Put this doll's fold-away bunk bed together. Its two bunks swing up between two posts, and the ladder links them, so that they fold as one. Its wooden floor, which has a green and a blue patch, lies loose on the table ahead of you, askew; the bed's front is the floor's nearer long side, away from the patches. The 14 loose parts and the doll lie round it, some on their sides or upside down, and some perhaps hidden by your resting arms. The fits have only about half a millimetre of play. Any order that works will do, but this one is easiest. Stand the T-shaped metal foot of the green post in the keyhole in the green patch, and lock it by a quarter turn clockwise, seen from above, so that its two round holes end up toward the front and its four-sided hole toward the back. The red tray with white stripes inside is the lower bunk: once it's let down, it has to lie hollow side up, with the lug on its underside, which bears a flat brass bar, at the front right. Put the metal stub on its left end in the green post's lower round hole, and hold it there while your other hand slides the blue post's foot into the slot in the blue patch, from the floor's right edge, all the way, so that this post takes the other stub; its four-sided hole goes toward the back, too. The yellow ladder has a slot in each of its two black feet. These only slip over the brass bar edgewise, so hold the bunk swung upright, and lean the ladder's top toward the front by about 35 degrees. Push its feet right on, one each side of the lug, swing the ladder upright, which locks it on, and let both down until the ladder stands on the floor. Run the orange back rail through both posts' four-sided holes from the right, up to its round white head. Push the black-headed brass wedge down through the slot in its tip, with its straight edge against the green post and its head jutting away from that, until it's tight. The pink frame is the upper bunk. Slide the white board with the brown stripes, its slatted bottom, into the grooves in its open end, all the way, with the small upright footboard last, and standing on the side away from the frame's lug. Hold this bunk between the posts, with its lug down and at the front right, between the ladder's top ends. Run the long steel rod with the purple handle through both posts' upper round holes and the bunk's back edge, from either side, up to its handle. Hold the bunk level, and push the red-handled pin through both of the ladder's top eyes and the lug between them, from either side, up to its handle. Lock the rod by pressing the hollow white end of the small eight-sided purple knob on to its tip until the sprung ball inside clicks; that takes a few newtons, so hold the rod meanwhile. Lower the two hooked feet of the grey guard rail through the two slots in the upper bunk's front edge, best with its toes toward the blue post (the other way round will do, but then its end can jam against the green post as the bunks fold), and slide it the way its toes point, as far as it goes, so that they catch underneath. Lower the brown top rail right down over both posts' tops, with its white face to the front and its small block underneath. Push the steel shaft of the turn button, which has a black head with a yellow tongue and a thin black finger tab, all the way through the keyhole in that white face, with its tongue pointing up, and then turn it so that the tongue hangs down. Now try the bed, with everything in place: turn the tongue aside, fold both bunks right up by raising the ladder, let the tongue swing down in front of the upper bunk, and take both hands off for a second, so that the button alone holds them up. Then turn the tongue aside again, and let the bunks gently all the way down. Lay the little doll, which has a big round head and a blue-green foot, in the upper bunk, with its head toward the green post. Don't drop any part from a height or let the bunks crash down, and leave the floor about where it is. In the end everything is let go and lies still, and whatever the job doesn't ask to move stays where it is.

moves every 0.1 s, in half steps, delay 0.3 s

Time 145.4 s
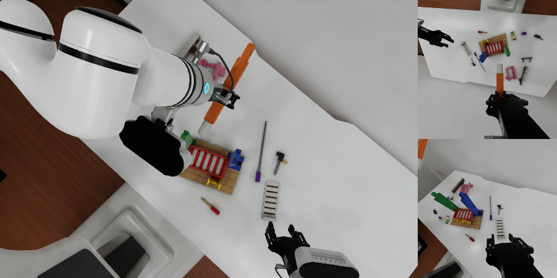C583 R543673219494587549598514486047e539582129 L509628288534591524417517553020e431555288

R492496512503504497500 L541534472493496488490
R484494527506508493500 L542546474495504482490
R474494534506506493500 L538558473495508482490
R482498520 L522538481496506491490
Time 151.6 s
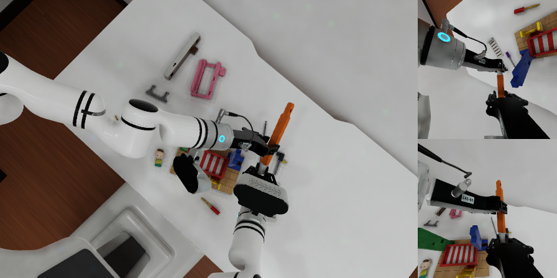C583 R534678255525576560594494467018e524610153 L536662268578562499451562561032e422592282

R536510489493468479490 L494476513521530508507
R536512489495468480490 L499472512521530506507
R538510490496470478490 L489476501518532501510
R536510489496470478490 L486468498516532494506
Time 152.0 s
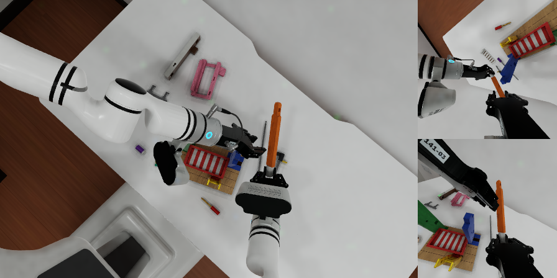C583 R540681254521576562597479491018e532603151 L528659267572569491461550577035e423576289

R534510490498470479490e529458508 L474476491515532490509
R536510489498470479490e526460511 L468482487519534484507e462496517
R538506492496468476490 L461500491519530482507e427540532
R537508493496470478490 L449518503516524486500
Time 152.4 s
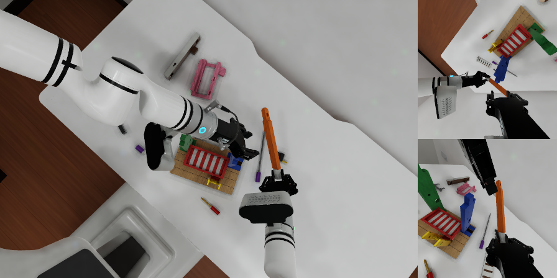C583 R546683252518574565593465515018e537596151 L524656266568571484480539590047e430558289

R535510493498468477490 L448526507518522486505
R535508493498468477490 L460518502519524482500e436548514
R532512488498470479490 L460524502519520482500
R533510492500470477490 L462524504522522481500
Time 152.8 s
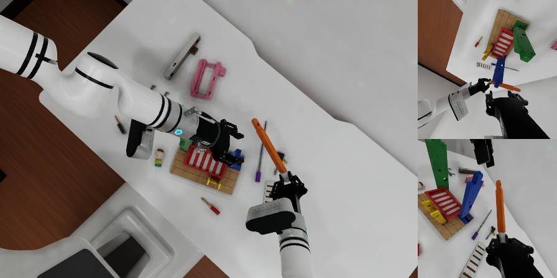C583 R552685251514573567580452536018e541590154 L516655264572565478507526596055e420562293

R532512490500470477490 L470532496517520482505e470540496
R527514491499472479490 L483534495519520482500
R527512491499474479490 L503528490507510489500
R521510493500478484490 L513522489
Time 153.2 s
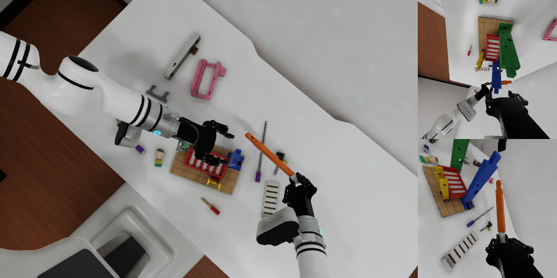C583 R558687250510571570559440554018e541590155 L510659264577558474526508596058e409571294

R516510494499484487490 L518516488
R510508494500492494490 L510510492
R509506498500490492490 L503504497
R511506497501484488490
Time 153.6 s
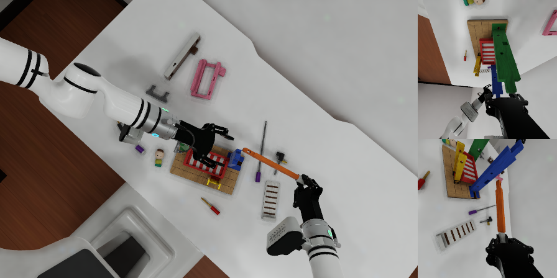C583 R563689248507570571539433563018e540592156 L510664263579555472533501594062e410577293

R511506497501488490490
R499504502500494494490
R488502505501494496490
R486502505501494496490
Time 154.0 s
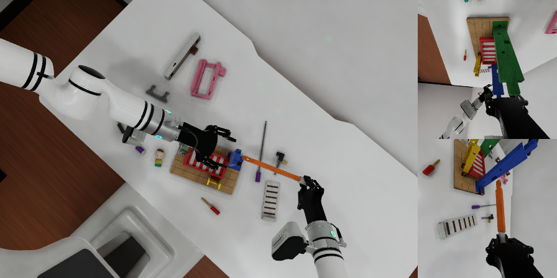C583 R565690248505569572528430566018e539594158 L511665262579555472533501594062e411578292

R494504500
hold
hold
hold
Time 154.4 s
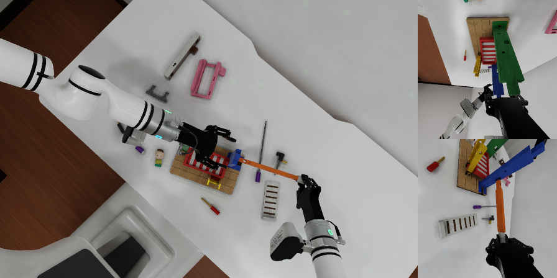C583 R564691249504569572522429567018e538595158 L511665262579555472533500594062e411578292

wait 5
L509508496502498501500
L518512495
L512510493
L512508495499500502495
L514506495500500500495
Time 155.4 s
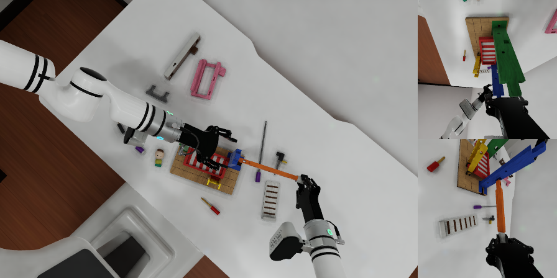C583 R564691249504569572522429567018e538595158 L512666262579555473533500595062e411579292

L516506496500500500495
L509502496500500500495
L509502496501500498495
L511504497501500498495
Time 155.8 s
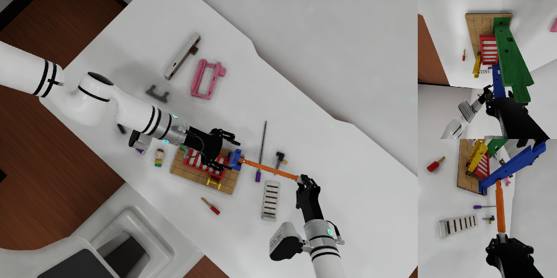C583 R564691249504569572522429567018e538595158 L515668261579556473532500595057e413581291

L509504498500500500495
L507500498500500500495
L507500498
L504500499500500500495
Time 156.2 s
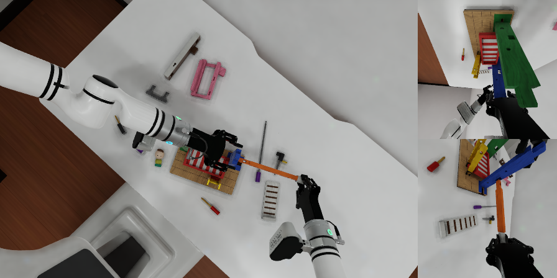C583 R564691249504569572522429567018e538595158 L516669261579555473532500595051e415583290

L504498501500500500495
hold
hold
hold
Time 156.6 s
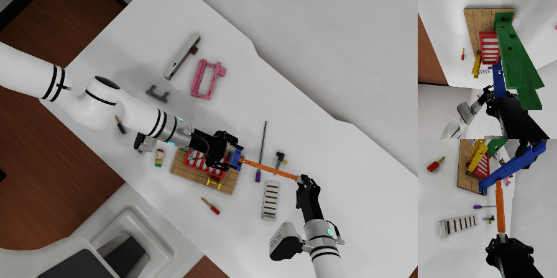C583 R564691249504569572522429567018e538595158 L517669260579556473532501595044e415583289

hold
L500500500501500498495
L500500500501500498495
L500500500500500500495
L500498500500500500495
L500498500500502500495
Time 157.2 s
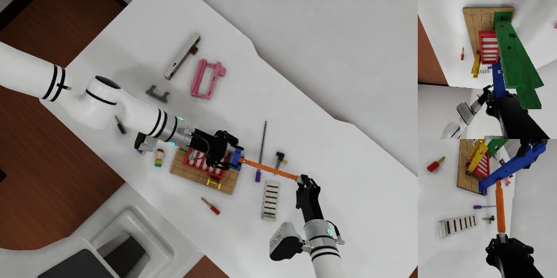C583 R564691249504569572522429567018e538595158 L517669260579555473532500595040e416583289

L500500500500500500495
L502498501502500501508
hold
L500500500
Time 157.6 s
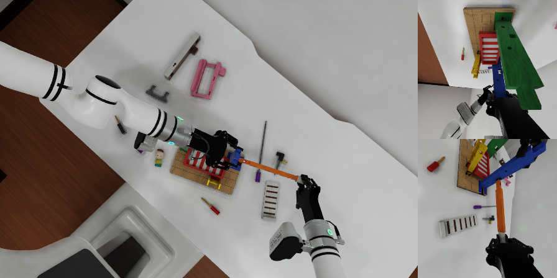C583 R564691249504569572522429567018e538595158 L517669260579555473532500595038e416583289

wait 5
R498500499
R498500501498502499490
R493498502496504499490
R493498502497502497490
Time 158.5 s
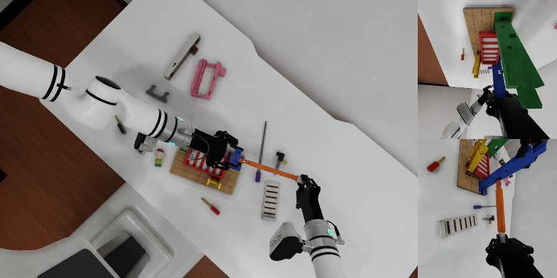C583 R564691248504569572522429567018e538595158 L517669260579556473532500595038e416583289

R495498503
R496500501499502498490
hold
hold
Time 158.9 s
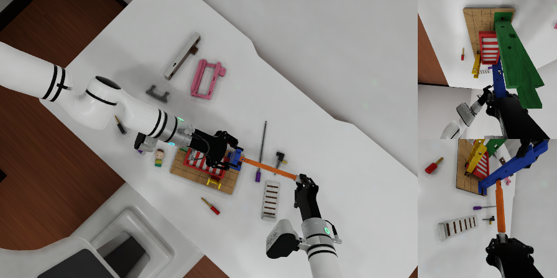C583 R563691249506570571523430567018e539594157 L517669260579556473532500595038e416583289

R501502496
hold
hold
hold
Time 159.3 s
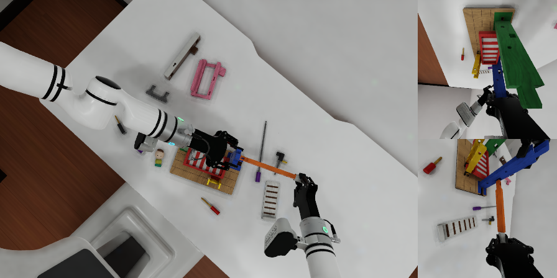C583 R562691249507570571523430567018e539594157 L517669260579556474532500595038e416583289

hold
hold
hold
R498500499
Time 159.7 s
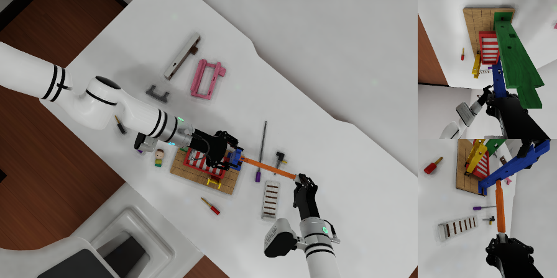C583 R562691249507570571523430567018e539594157 L517669260579556474532500595038e416583289

hold
R498500501
R498500501
R495498503
R495498503
R496500501
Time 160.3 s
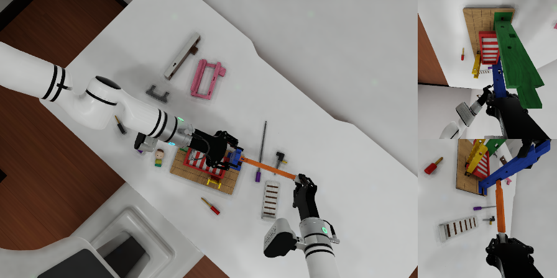C583 R562691249508570571523430567018e539594156 L517669260579556474532500595038e416583289

R493500502
R491500504
R488500505
R486500505
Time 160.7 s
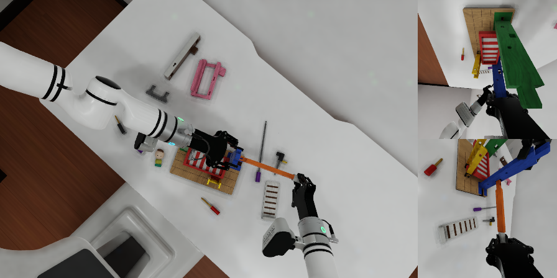C583 R561691249508570571523430567018e539594156 L517669260579556474532500595038e416583289

R489500503
R493500502
hold
hold
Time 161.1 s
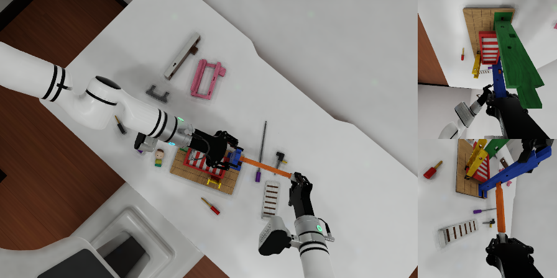C583 R559691250508570571523430567018e539594156 L517669260579556474532500595038e416583289

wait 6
R493500502
R491500504
R484498506
R479500507
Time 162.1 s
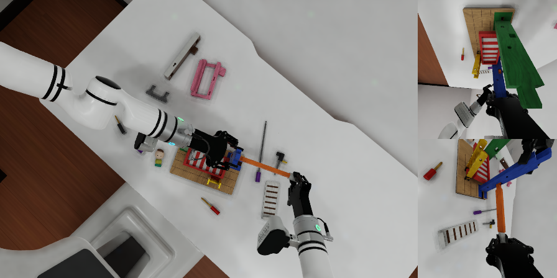C583 R558691250508570571523430567018e539594156 L517669260579556474532500595038e416583289

R477500508
R482500505
R484500506
R491500504
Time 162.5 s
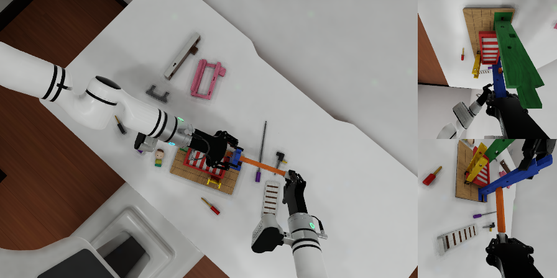C583 R555691251508570571523430567018e539594156 L517669260579556474532500595038e416583289

R486500505
R482500505
R482500505
R484500506
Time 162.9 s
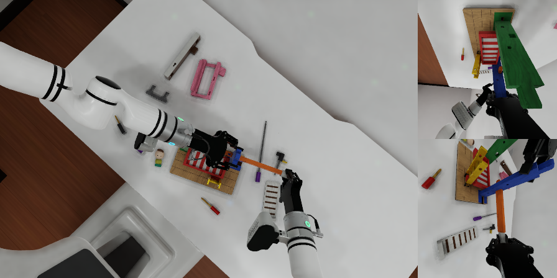C583 R553691252508571570523430567018e539594156 L517669260579556474532500595038e416583289

R484500506
R486500505
R489500503
R491500504
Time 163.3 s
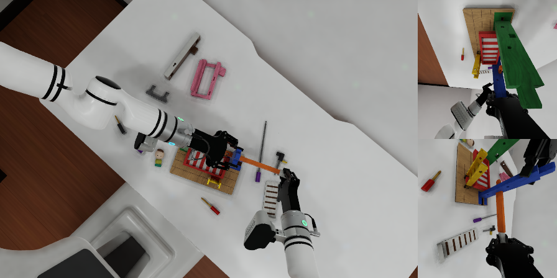C583 R552691253509571570523430567018e539594156 L517669260579556474532500595038e416583289

R493500504
R493500502
hold
hold
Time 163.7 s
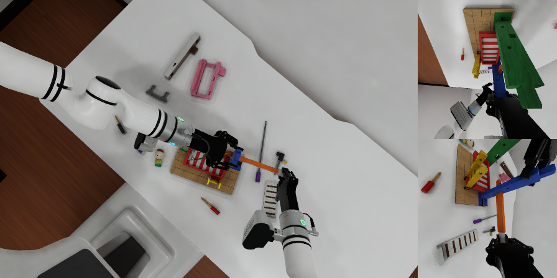C583 R551691253508571570523430567018e539595156 L517669260579556474532500595038e416583289

hold
R498500501
R493500502
R488500505
R484500506
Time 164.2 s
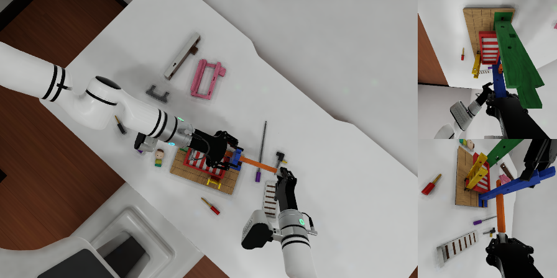C583 R550691253507570571523430567019e539595156 L517669260579556473532500595038e416583289

R479500509
R477500508
R482500505
R486500505
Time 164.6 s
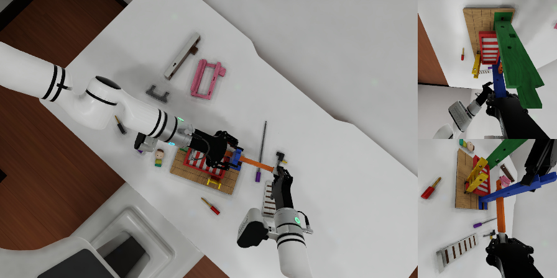C583 R547691254508570571523430567019e538595156 L517669260579556474532500595038e416583289

R488500505
R486500505
R493500502
R493500502
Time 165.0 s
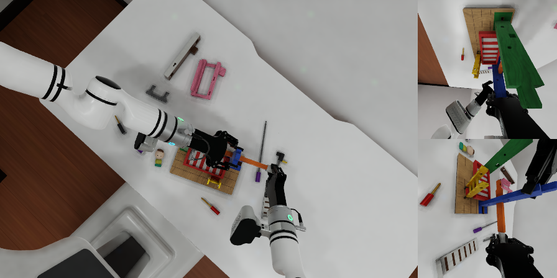C583 R543691255507570571523430567019e538596157 L517669260579556474532500595038e416583289

R491500504
R493500502
R498500501
R498500501
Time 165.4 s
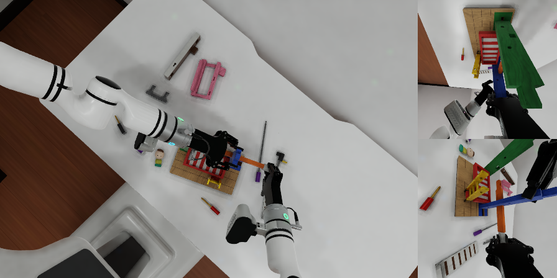C583 R541691256507570571523430567018e538596157 L517669260579556474532500595038e416583289

hold
hold
hold
hold
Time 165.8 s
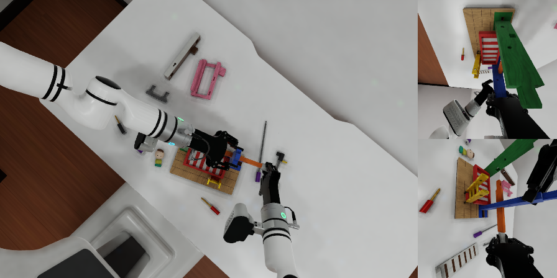C583 R540691256507570571523430567018e537597157 L517669260579556474532500595038e416583289

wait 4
R498500501
R493500502
R486500505
R481500507
R475500508
R477500508
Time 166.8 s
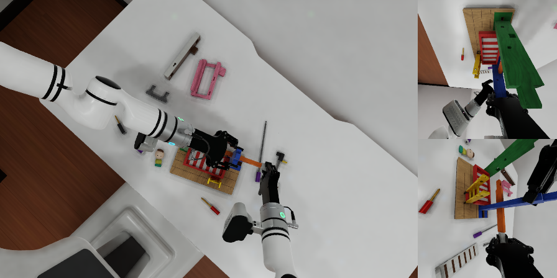C583 R539691257508570570523430567018e537597157 L517669260579556474532500595038e416583289

R484500506498498499490
R486498505
R486498505
R484500504
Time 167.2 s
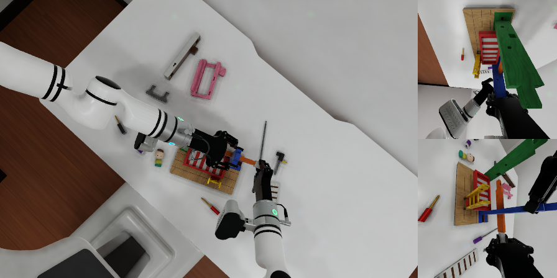C583 R535691258508571570523430568018e536598159 L517669260579556474532500595038e416583289

R482500505
R482500505
R484500504
R487500503
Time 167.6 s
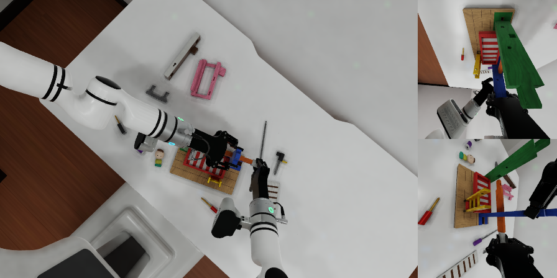C583 R533691259508571570522430568018e536597160 L517669260579556474532500595038e416583290

R491500502
R493500502
R496500501
hold
